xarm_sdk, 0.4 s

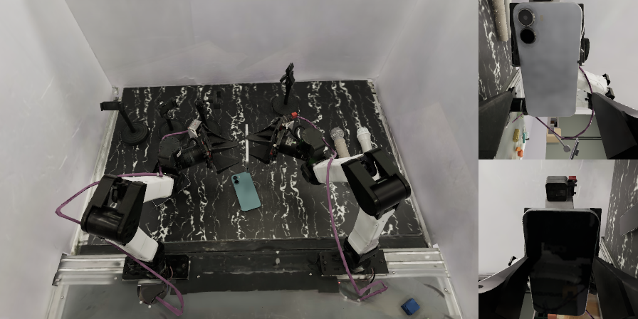R 328 0 206, 39 92 2, -3 4 -100, 71. L 294 55 211, 38 -93 0, 2 1 100, 90. Camera -176 27 962, 51 1 -86, -2 -100 -2
right.set_servo_cartesian([327.6, 0.4, 206.3, -88.7, 2.5, -23.2])
right.set_gripper_position(667)
left.set_servo_cartesian([293.7, 54.7, 210.8, 90.0, 1.5, 22.1])
left.set_gripper_position(849)

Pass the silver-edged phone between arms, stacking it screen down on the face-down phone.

right.set_servo_cartesian([325.4, -0.2, 211.5, -88.3, 2.1, -22.7])
right.set_gripper_position(281)
left.set_servo_cartesian([294.2, 53.0, 212.8, 89.5, 1.4, 22.1])
left.set_gripper_position(850)
